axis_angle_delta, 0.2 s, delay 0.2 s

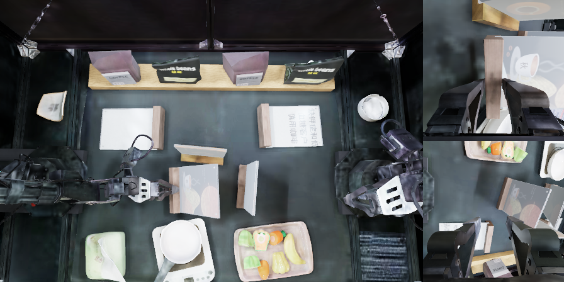R -27 -297 283, -6 42 -91, -19 89 42, 32. L -22 109 57, 5 -80 -60, 2 -60 80, 22. Camera 3 -1 865, 14 0 -99, 1 -100 0

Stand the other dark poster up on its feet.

right gripper: 3.3
left position: -0.2 0.4 -2.1; rotation: -0.68 0.26 0.68 3.8; gripper: 0.0
